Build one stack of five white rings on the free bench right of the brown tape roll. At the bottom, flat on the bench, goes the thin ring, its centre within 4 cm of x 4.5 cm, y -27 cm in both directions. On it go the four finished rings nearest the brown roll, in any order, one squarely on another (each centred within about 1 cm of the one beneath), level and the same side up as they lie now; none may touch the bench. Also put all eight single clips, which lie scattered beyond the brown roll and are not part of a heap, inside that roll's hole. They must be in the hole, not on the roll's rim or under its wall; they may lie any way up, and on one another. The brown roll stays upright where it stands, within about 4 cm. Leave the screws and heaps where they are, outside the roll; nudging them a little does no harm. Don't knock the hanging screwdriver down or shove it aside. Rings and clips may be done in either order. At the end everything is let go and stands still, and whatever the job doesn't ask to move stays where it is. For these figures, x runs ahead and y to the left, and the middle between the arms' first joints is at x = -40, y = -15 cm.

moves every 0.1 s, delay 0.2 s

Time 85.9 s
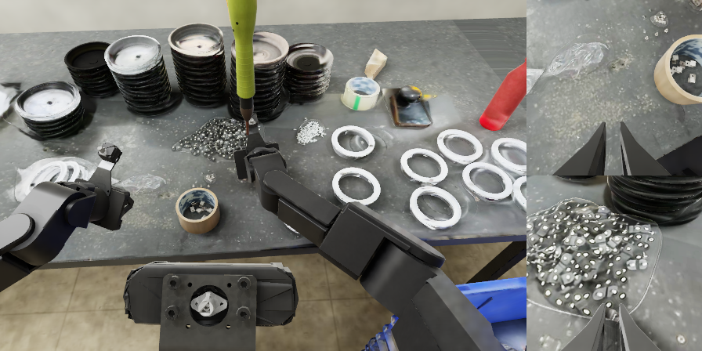C551 R492662399480556580597498525012e558631314 L434647350522579557593500464012e363610276

R449478458497497502500
R448470452489493500500
R458462452487486498500
R462459454485480496500e497476519
R470472454484475494500e503477515
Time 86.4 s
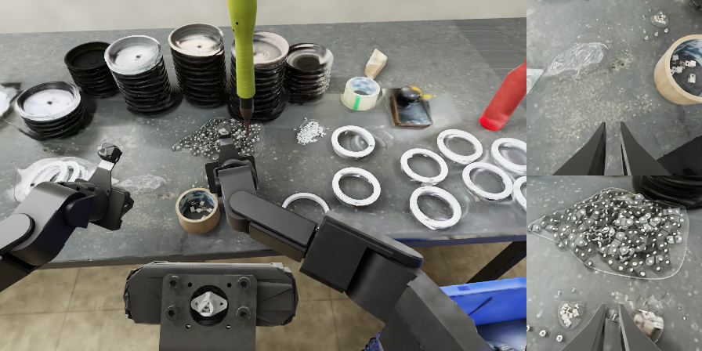C551 R478658383482565574597498525012e552631314 L434647350522579557593500464012e363610276

R476485456484474493500
R484496461486474491500
R490501469490475491500
R496511482494483493500
R498516494497491496500
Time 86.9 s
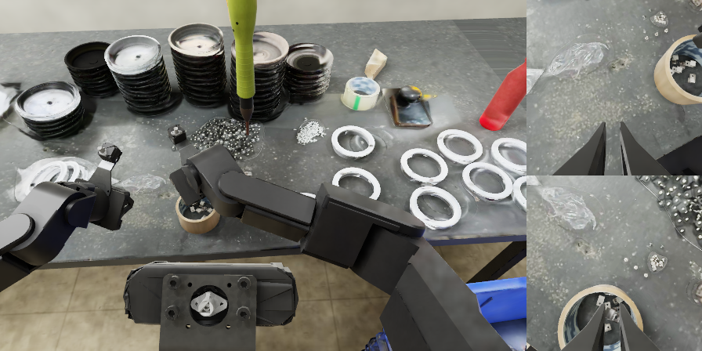C551 R463651361467586539577500564012e552621321 L434647350522579557593500464012e363610276

R499519501497496497500e499491505
R500519505498499498500e498491505
R501513508
R500511507
R499510504
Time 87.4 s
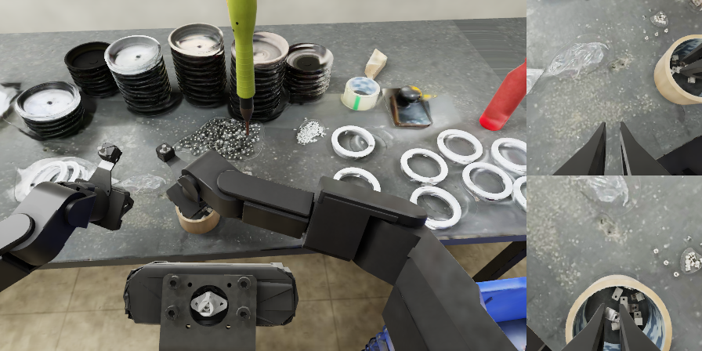C551 R461658358468590530566499575012e551618323 L434647350522579557593500464012e363610276

R499510502
R499507500
R498504498
R497502496
R497502496
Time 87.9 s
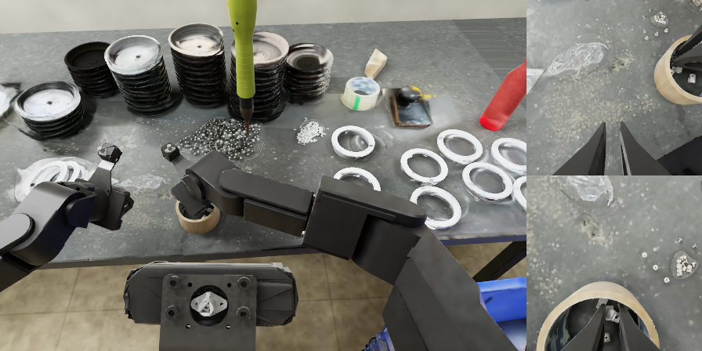C551 R463661362469590531568498574012e551618323 L434647350522579557593500464012e363610276

R497502496
R497502496
R497502496
R498502497
hold
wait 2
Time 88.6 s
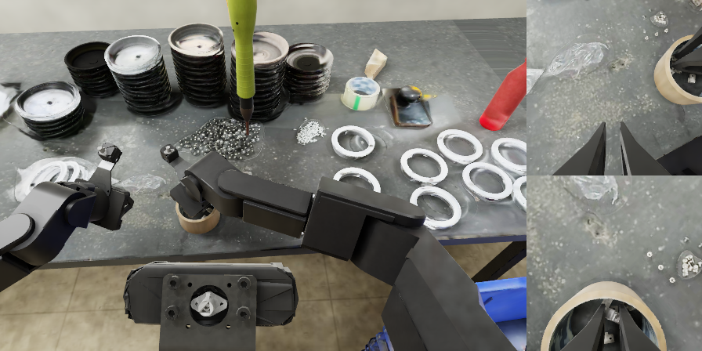C551 R462662361469590530567499574012e551618323 L434647350522579557593500464012e363610276

R500500500500500500506
R500500500500500500506
R500500500500500500505
hold
hold
hold
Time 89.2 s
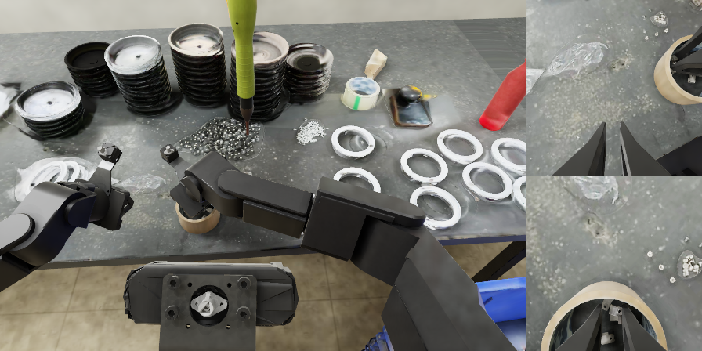C551 R462662361469590530567499574017e551618323 L434647350522579557593500464012e363610276

R502491498
R504482496
R513468487503502503500
R521457479506504506500
R537457473510507510500
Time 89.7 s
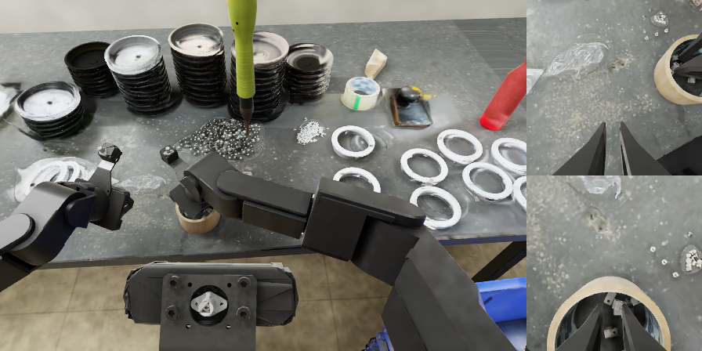C551 R462659357469591529569500573017e555618322 L434647350522579557593500464012e363610276

R547464468512509512500e553503486
R556477466510509510522e558504480
R561482471510508507522
R566490486506509505514
R570496497504509503500
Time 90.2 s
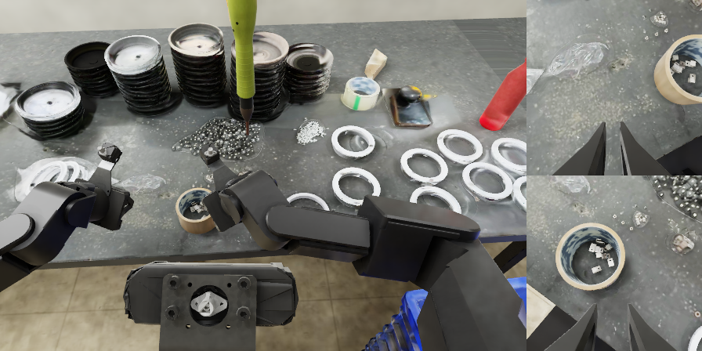C551 R483646347465580549581499559031e572619317 L434647350522579557593500464012e363610276

R573496514502511502500
R573497520500511501500
R572498528500511499500
R572501532499511498500
R573504539498512497500
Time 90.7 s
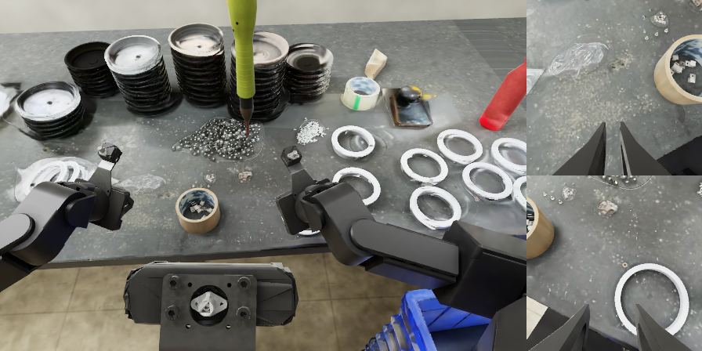C551 R518646349470578555589502546039e601616299 L434647350522579557593500464012e363610276

R575505542497513496500e527486475
R573506544497512496500e519488481
R571508543496512497500
R565510538496511496500
R558508536497510497500
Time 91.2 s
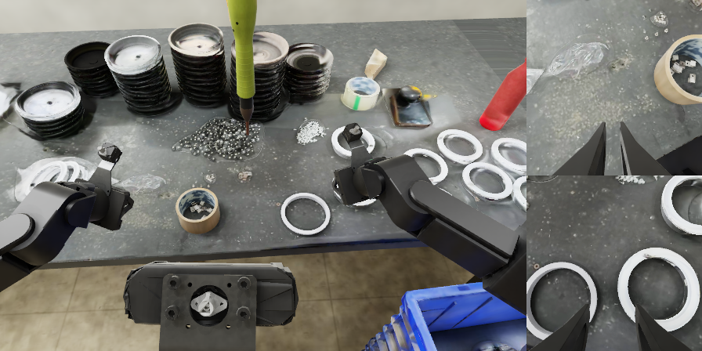C551 R547651365480583552594502534039e612610289 L434647350522579557593500464012e363610276

R540507529499508498500
R530511522500507498500
R513512512500503499500
R505512506
R498505504
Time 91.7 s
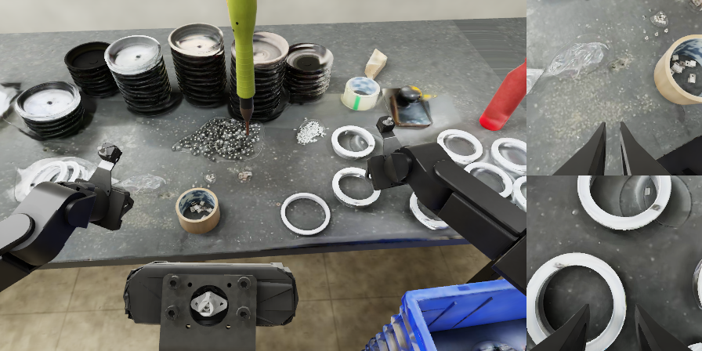C551 R565658376488586550597500524039e614608288 L434647350522579557593500464012e363610276

R497503501e497507500
Re499505498
R502499502
R503496503
R503496503
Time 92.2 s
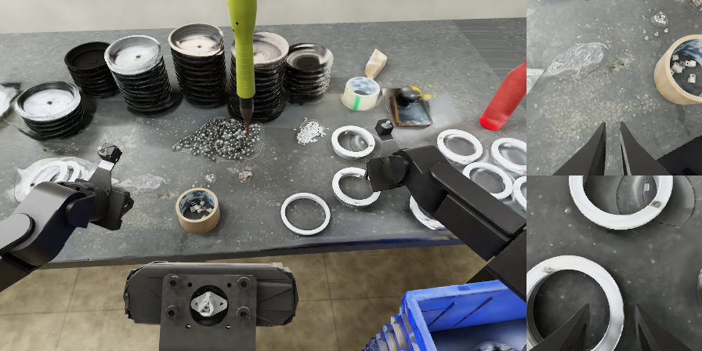C551 R563660376487586550597500524039e613610289 L434647350522579557593500464012e363610276

R502496502
R501497501
R501498501
hold
hold
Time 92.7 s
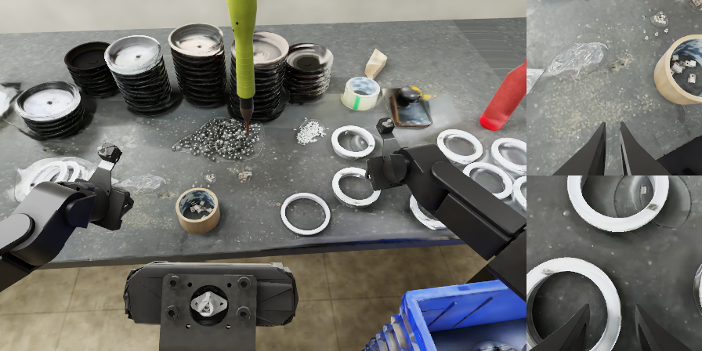C551 R564660377488585551597500524039e613610289 L434647350522579557593500464012e363610276

R501506501
R501513501
R501517499
R499519497
R498512498
R499507498
R499503498499500500468
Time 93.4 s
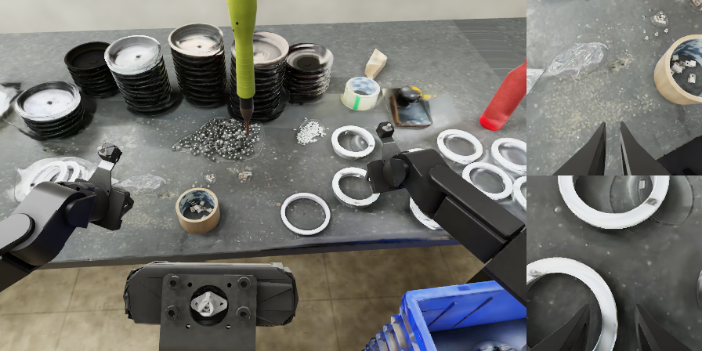C551 R565663377488585552597500523039e612611288 L434647350522579557593500464012e363610276

R499501498500500500468
R498501498500500500481
R498502497
R498502498
R498502498
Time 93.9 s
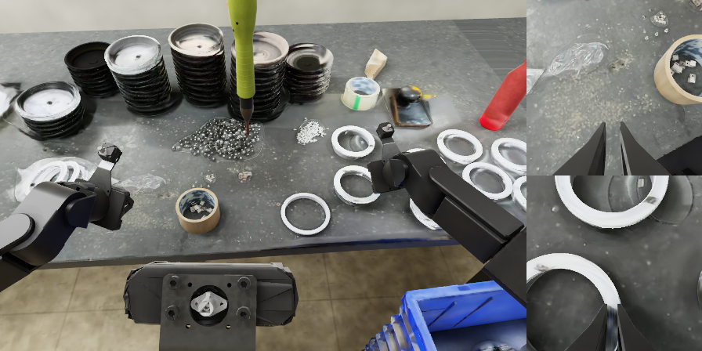C551 R565664377488585552597500523008e612611288 L434647350522579557593500464012e363610276

R498502498
R498502498
R498502498
R498502498
R498502498
R498502498
R498501498
R498501498
R499501499
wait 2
R499492499
R498483498
R486470494501496500500
R477462492502493500500
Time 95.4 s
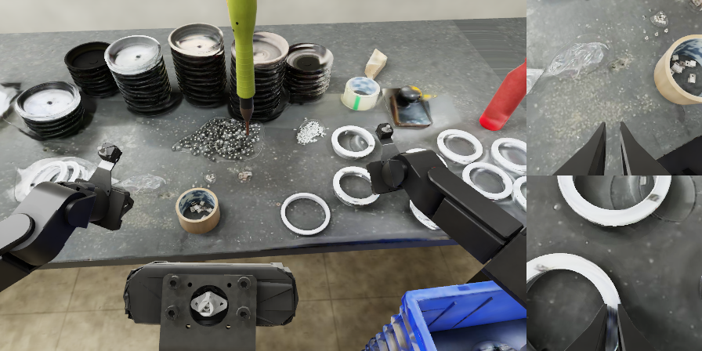C551 R563663376488586550597500523008e612611289 L434647350522579557593500464012e363610276

R460463487504491501500
R452473481504491501500
R447489476502490501500
R446497478502491501500
R458504483501494501500e482521507
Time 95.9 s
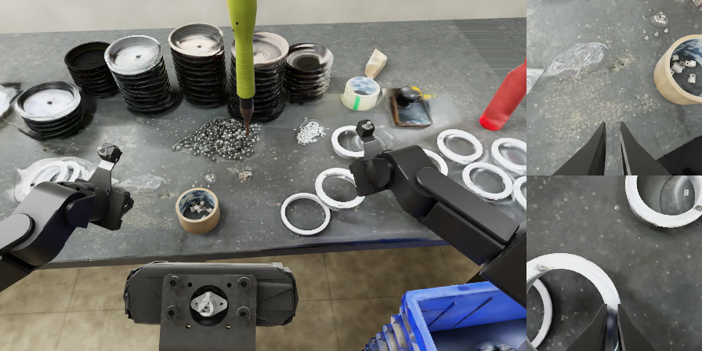C551 R549654368484586549595499533008e611611290 L434647350522579557593500464012e363610276

R469510486500496501500e485521502
R484512493
R493507501
R499503504
R500501503
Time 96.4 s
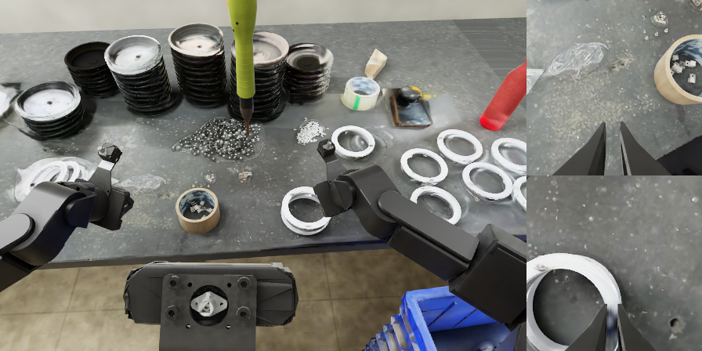C551 R533659361480586547592499540008e604619293 L434647350522579557593500464012e363610276

R501498504
R503497505
R502497505
R502497505
R502497505
R502497505
R502499503
R501499502
R501499502
R501499502
hold
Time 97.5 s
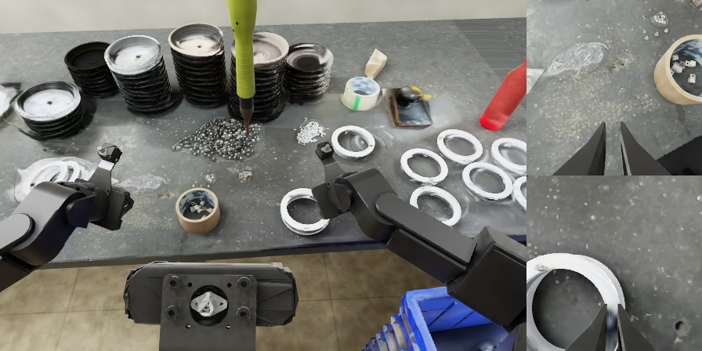C551 R533661361480586547592499540008e604620293 L434647350522579557593500464012e363610276

hold
hold
hold
R500499500500500501518
R500499500500500501518
R500499500500500500512
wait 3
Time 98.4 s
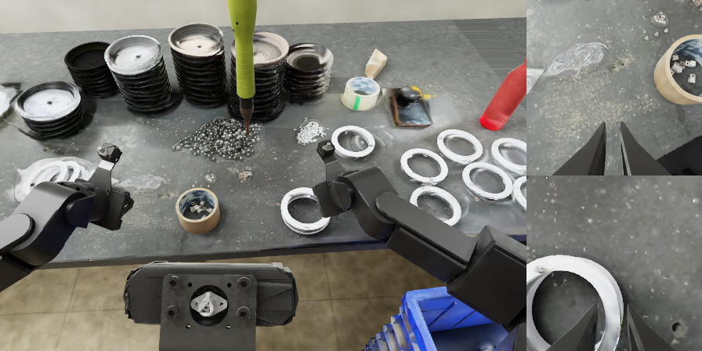C551 R533660362480585548592499540025e604619293 L434647350522579557593500464012e363610276

R500492499
R501485499
R508477500501501500500
R514473498501502501500
R535476498502505501500
R553481498502509500500
R566489497501511499514
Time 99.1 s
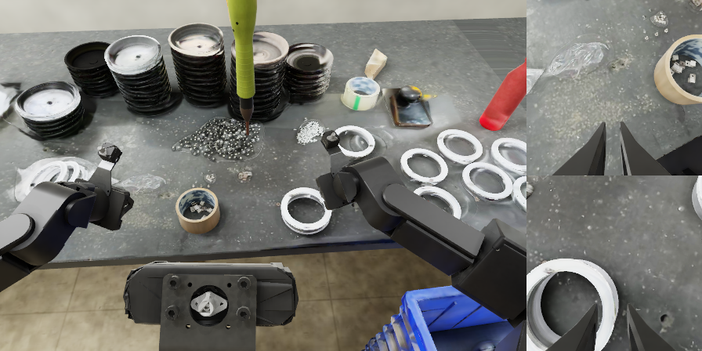C551 R538652362480585548593501537025e608615291 L434647350522579557593500464012e363610276

R565496494499511500514
R568500494499511499509
R570500497500511499500e523486462
R574504498499512499500e520487464
R574507498498513499500
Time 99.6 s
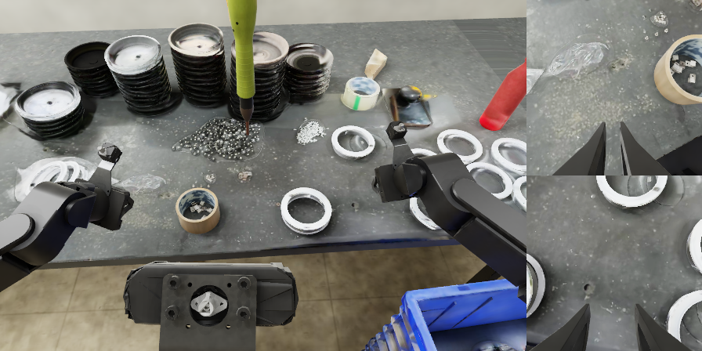C551 R568647361489584553598500520038e620606276 L434647350522579557593500464012e363610276

R572507498498513498500
R569508498499512499500
R556512497498509499500
R548515496498509498500
R528519497499506499500
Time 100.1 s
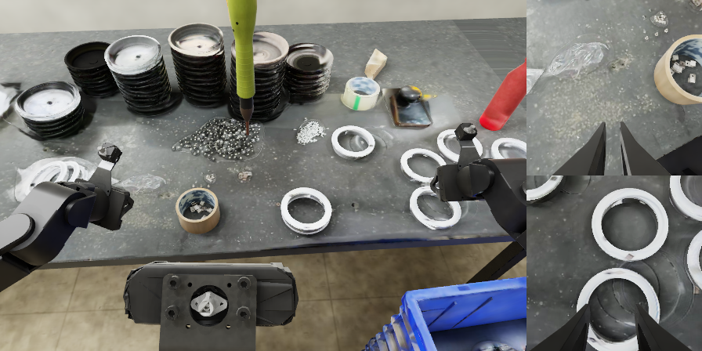C551 R595649361497584554600501505038e626600265 L434647350522579557593500464012e363610276

R515523495498504500500
R505522495
R500520495
R497514496e497510499
R496511496e498509499
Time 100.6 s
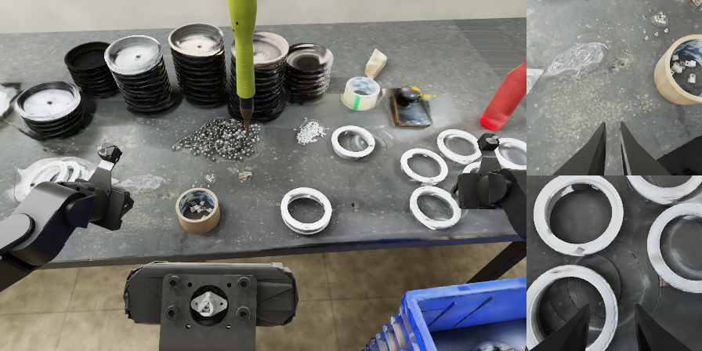C551 R606656361502584554600499497038e627600262 L434647350522579557593500464012e363610276

R499506498
R502503498
R501503498
R501503498
R501503498
R500503498
hold
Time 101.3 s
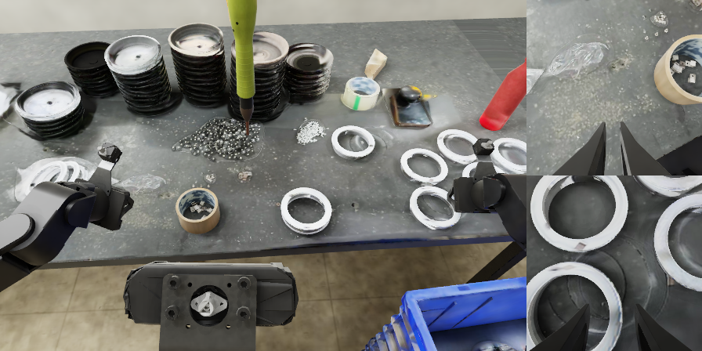C551 R605658360502585553600500497038e627602262 L434647350522579557593500464012e363610276

hold
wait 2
R501508500
R502516501
R502519500
R501516499
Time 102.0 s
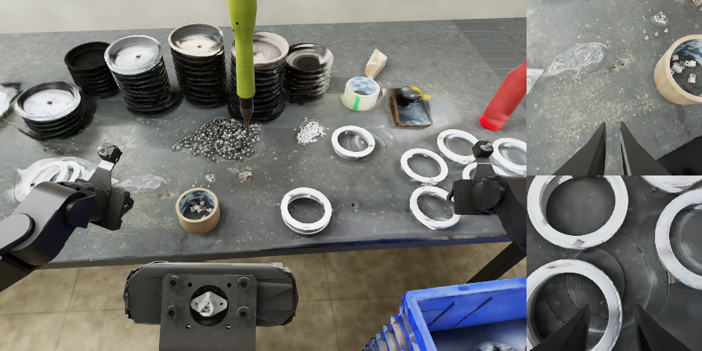C551 R605661360502585553600500497038e626603262 L434647350522579557593500464012e363610276

R501509498
R500506498
R499502498499499500469
R499500499499499500469
R500500499499500499481
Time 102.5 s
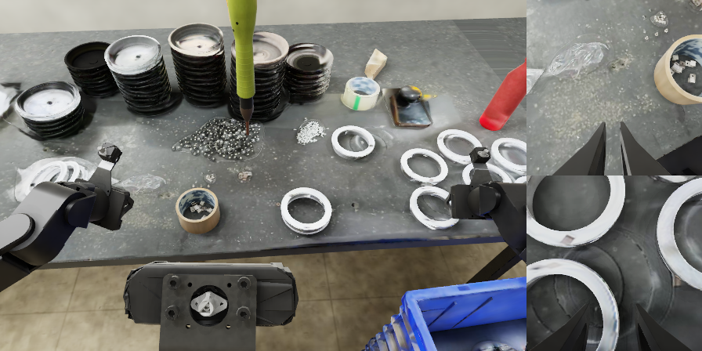C551 R606664360502585553600500497033e626605263 L434647350522579557593500464012e363610276

hold
hold
R498501499
R498500499500499500504
R498501499
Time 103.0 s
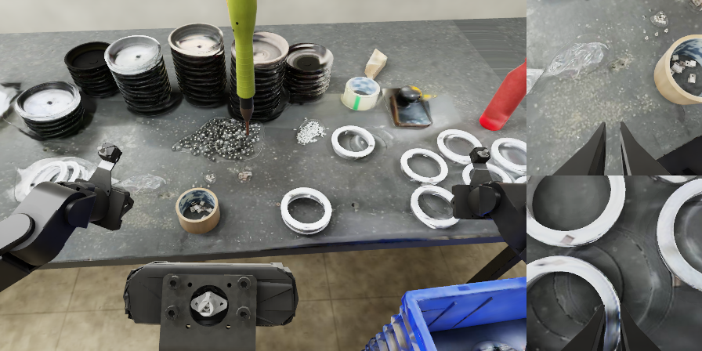C551 R606664360502585553600500497012e626605263 L434647350522579557593500464012e363610276

R499501498
R499501498
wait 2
R497493498
R495485497
R479474492500495501500
R469464487501492500500
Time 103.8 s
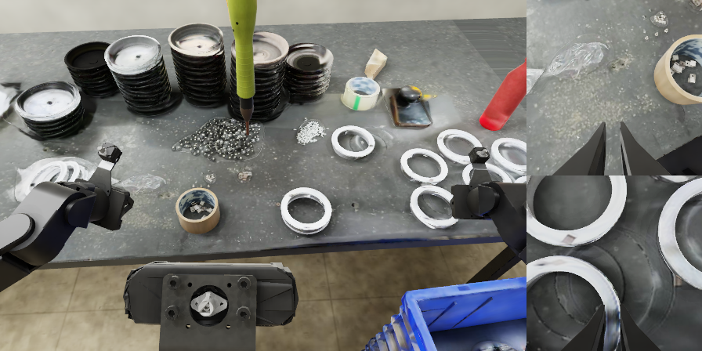C551 R605664359502586552600500497012e626604262 L434647350522579557593500464012e363610276

R453462484503490500500
R440465484504488501500
R430471489504487501500
R428475495503489501500
R421481505503491503500e476536536
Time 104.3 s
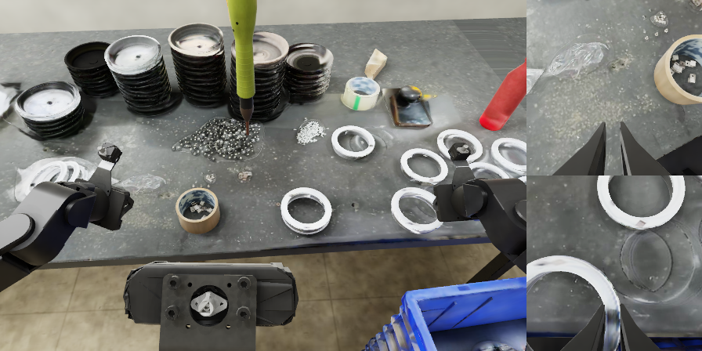C551 R586652351498587550600497509012e625604265 L434647350522579557593500464012e363610276

R418486509503491503500e468538544
R422492512502493504500
R430494514502494502500
R442498513502495502500
R451502512502496502500
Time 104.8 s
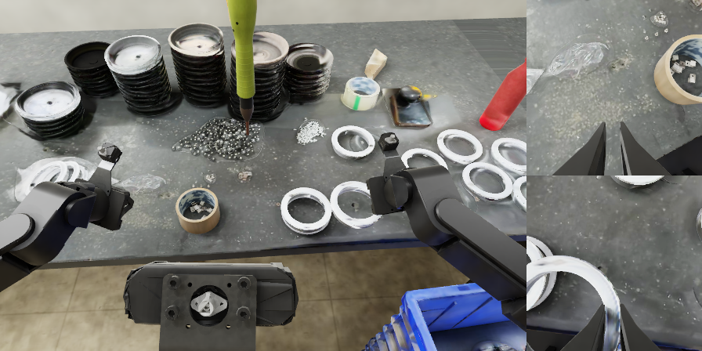C551 R554648355492586550598498519012e615615280 L434647350522579557593500464012e363610276

R469508511
R476510511e483501521
R486510508500500500500e490496515
R493508507
R498505505
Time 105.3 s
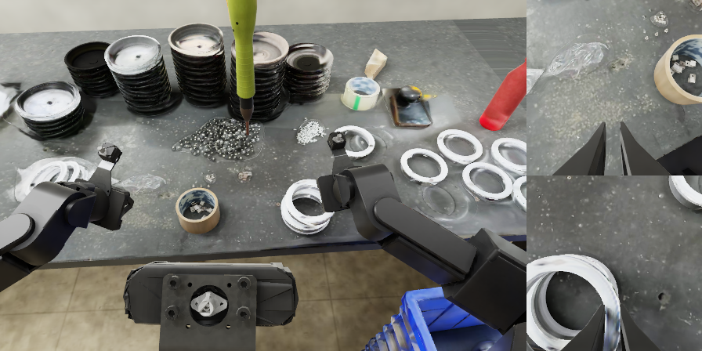C551 R535652358488585551597499524012e603621293 L434647350522579557593500464012e363610276

R498502504
R499499503
R500499503
R500499503
R500499503
R499499502
hold
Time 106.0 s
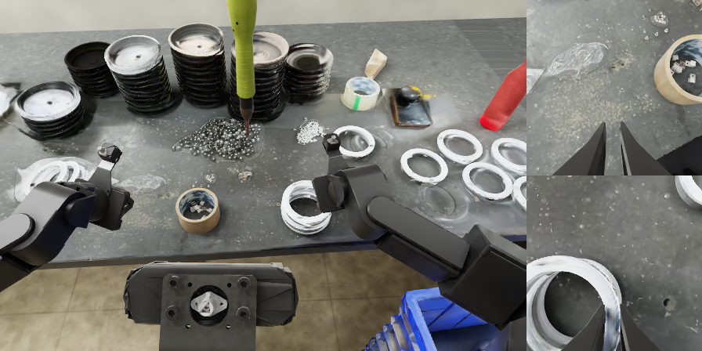C551 R534654359489586551597499524012e602621295 L434647350522579557593500464012e363610276

hold
hold
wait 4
R500500500500500500515
R500500500500500500515
R500500500500500500511
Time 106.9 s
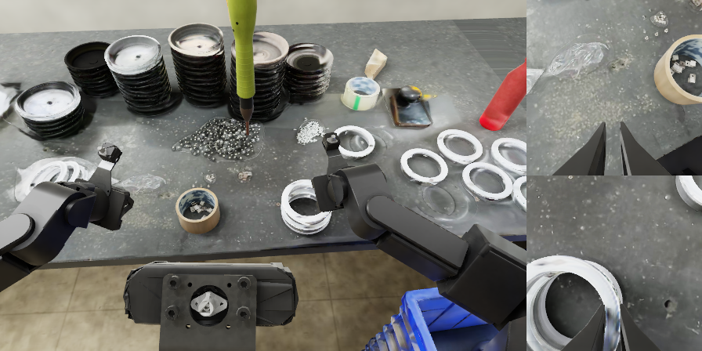C551 R533654360488585551597499524015e601621295 L434647350522579557593500464012e363610276

hold
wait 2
R501492500
R501484500
R509477505
R516474509502501501500
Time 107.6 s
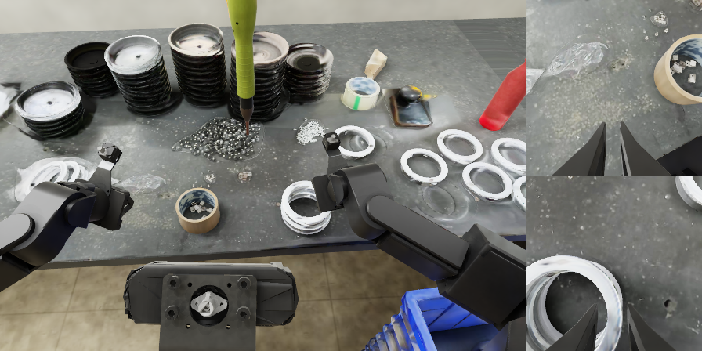C551 R534653360489586550597499523025e603619294 L434647350522579557593500464012e363610276

R537480515502503500500e525474491
R557487520502504499500e532470483
R576494527502507496514
R578501529500509497514
R576504529500509498509
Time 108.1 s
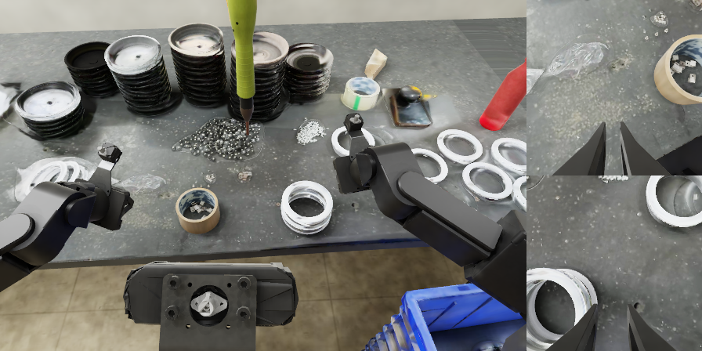C551 R549645367487585551597501523030e610612291 L434647350522579557593500464012e363610276

R578505528500508498500
R581506528499509498500
R582506528499509498500e509492491
R577505528500509498500e504494497
R575507526500509499500
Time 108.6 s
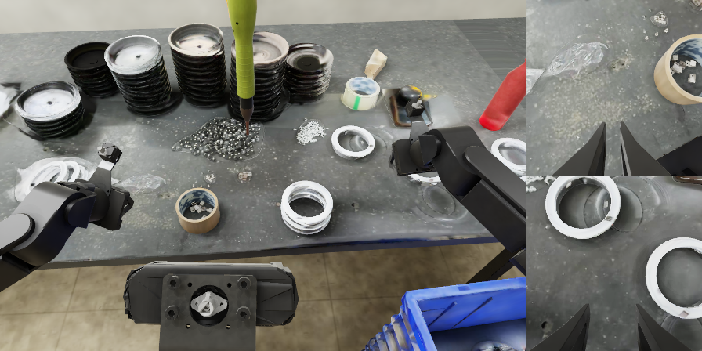C551 R580648379491585551599501516038e617605285 L434647350522579557593500464012e363610276

R563511521499508499500
R555512518499508499500
R533517510499505499500
R517521507499503499500
R499521503
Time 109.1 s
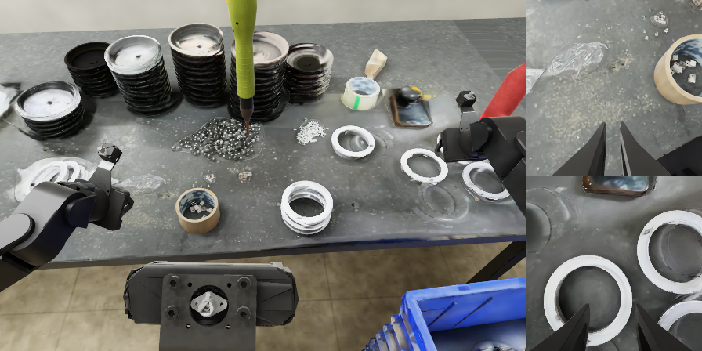C551 R608653389497585553600500504038e617603286 L434647350522579557593500464012e363610276

R496521500
R499512498
R501510496
R502507496
R501506497
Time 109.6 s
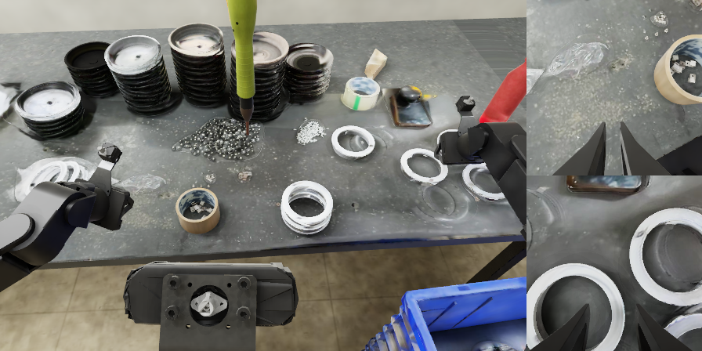C551 R607657391496585553600501505038e615605288 L434647350522579557593500464012e363610276

R501506497
R501505497
R501503498
hold
hold
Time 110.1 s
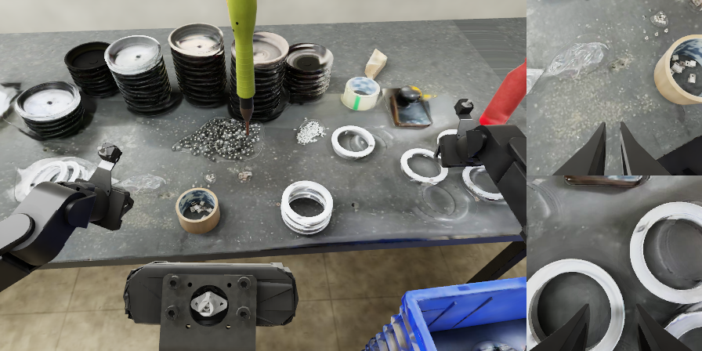C551 R607659390497585552600500505038e615605288 L434647350522579557593500464012e363610276

hold
R502508500
R504515501
R503518500
R499516500
R497508501
R498503501
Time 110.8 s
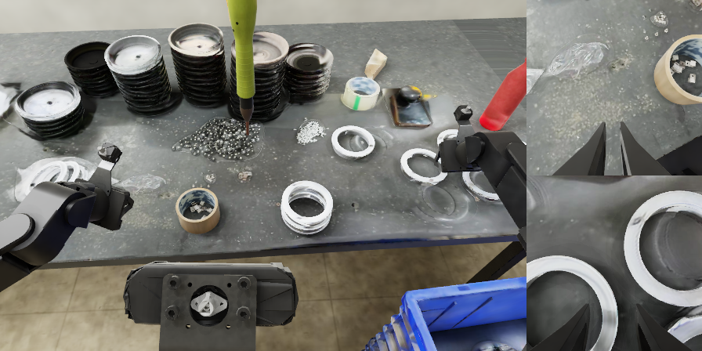C551 R609663390498585552600499505038e615606288 L434647350522579557593500464012e363610276

R498499501500500500469
R498497501500500500469
R497497501500500500481
R497496502
R496496502
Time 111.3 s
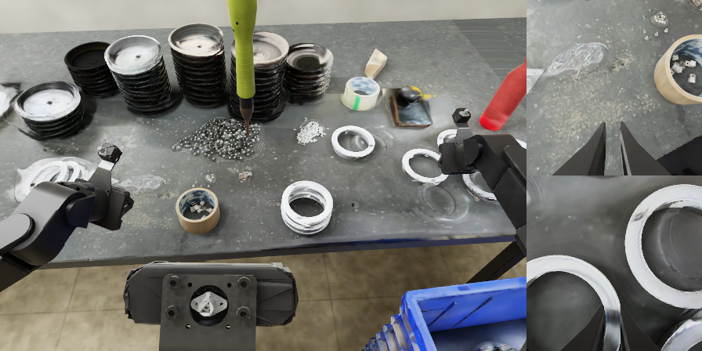C551 R609665390498585552600499504012e614607289 L434647350522579557593500464012e363610276

R497496502
R497497502501499501504
R497497502
R497497501
R497497501
R497497501
R498498501
R499498501
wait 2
R497491499
R494483498
R475470492501496500500
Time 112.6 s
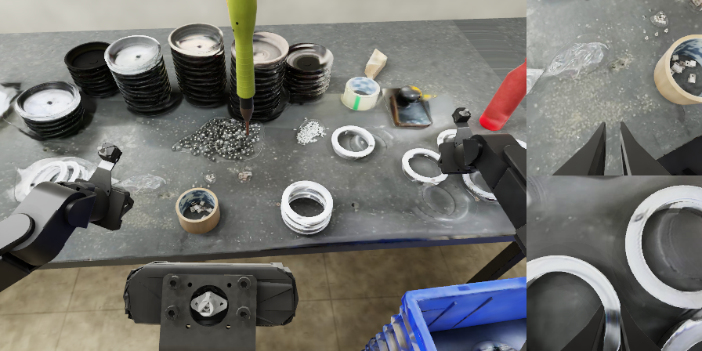C551 R608664390498586552600499504012e615606288 L434647350522579557593500464012e363610276

R462462485501494500500
R448459480503491500500
R439467475502490500500
R433475472501489500500
R433476473502488500500e496511499
